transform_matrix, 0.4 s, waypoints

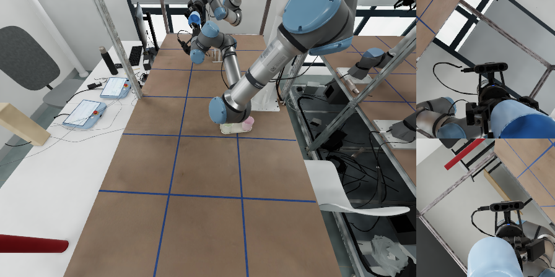R 501 -148 520, 1 100 -1, -64 0 -77, 72. L 483 -92 491, 5 -99 9, 57 11 81, 3. Camera 377 1054 914, 3 -58 -82, -100 -4 -1
right matrix: 0.769 -0.640 0.010 0.501 -0.011 0.003 1.000 -0.148 -0.640 -0.769 -0.005 0.520; gripper: 0.072
left matrix: 0.818 0.573 0.054 0.483 -0.008 0.106 -0.994 -0.092 -0.575 0.813 0.091 0.491; gripper: 0.003

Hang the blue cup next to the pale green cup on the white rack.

right matrix: 0.766 -0.643 0.012 0.501 -0.012 0.005 1.000 -0.147 -0.643 -0.766 -0.003 0.520; gripper: 0.040
left matrix: 0.817 0.575 0.045 0.483 -0.014 0.097 -0.995 -0.092 -0.576 0.812 0.087 0.490; gripper: 0.000
